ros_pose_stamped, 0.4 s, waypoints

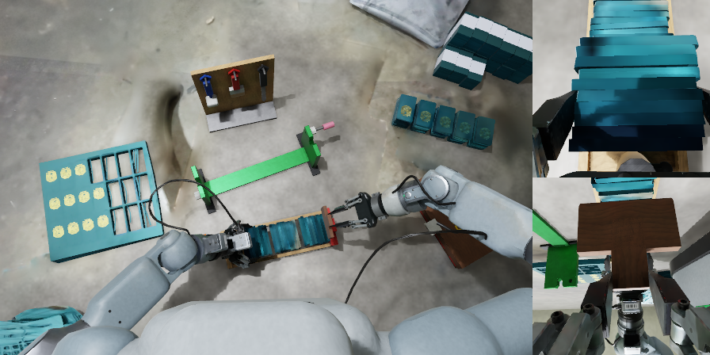R 268 -194 207, -15 77 -62, -98 -19 0, 30. L 224 14 81, 12 -63 -76, -98 -19 1, 88. Camera 126 -12 1329, 23 -1 -97, -3 -100 0
right_pose: {position: {x: 0.2685, y: -0.1939, z: 0.2067}, orientation: {x: -0.694, y: 0.573, z: 0.335, w: 0.278}}
right_gripper: {position: 0.0299}
left_pose: {position: {x: 0.2238, y: 0.0141, z: 0.0810}, orientation: {x: 0.726, y: -0.596, z: 0.262, w: 0.222}}
left_gripper: {position: 0.0880}

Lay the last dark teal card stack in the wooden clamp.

right_pose: {position: {x: 0.2685, y: -0.1940, z: 0.2066}, orientation: {x: -0.694, y: 0.573, z: 0.335, w: 0.279}}
right_gripper: {position: 0.0000}
left_pose: {position: {x: 0.2254, y: 0.0134, z: 0.0757}, orientation: {x: 0.725, y: -0.596, z: 0.265, w: 0.220}}
left_gripper: {position: 0.0477}
